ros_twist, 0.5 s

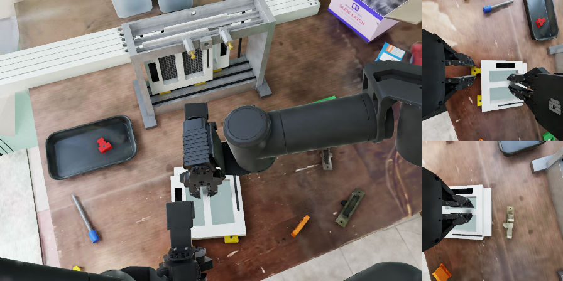R 394 -23 21, -1 0 -100, -26 -96 0, 16. L 273 60 19, 33 -10 -94, -26 -96 1, 29. Camera 155 50 783, 42 -15 -89, -34 -94 0

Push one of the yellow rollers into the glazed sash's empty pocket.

right_twist: {linear: {x: 0.001, y: -0.001, z: 0.000}, angular: {x: 0.00, y: 0.00, z: 0.00}}
right_gripper: {position: 0.000}
left_twist: {linear: {x: 0.025, y: -0.007, z: 0.000}, angular: {x: 0.00, y: 0.00, z: 0.00}}
left_gripper: {position: 0.000}
